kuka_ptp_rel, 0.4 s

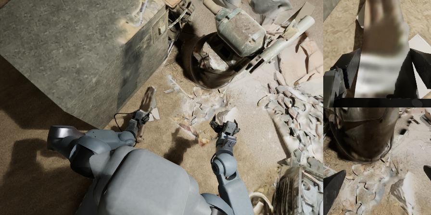R joints -86 38 19 137 59 -31 38, 420 -213 373, 81 12 -57, 15 -99 0, 101. L joints 71 -45 32 -92 -54 -19 -44, 320 231 49, 76 4 -65, 8 -100 4, 65. Camera 115 6 1428, 20 9 -98, 42 -91 0

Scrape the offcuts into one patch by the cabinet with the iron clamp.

L: PTP_REL {A1 3.58, A2 8.44, A3 1.30, A4 0.04, A5 2.10, A6 -3.96, A7 10.93}
L: GRIP(25.3)
